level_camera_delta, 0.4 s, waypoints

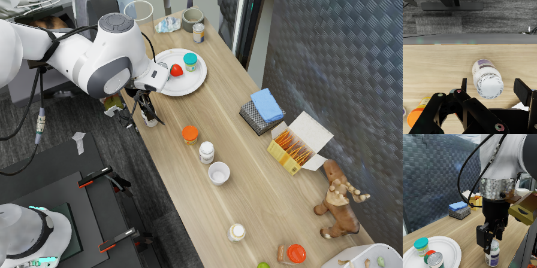R -174 733 448, -1 100 1, -45 -1 89, 73. Camera 813, 0 90 44, 100 0 0

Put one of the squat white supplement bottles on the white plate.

R503504500498500499499
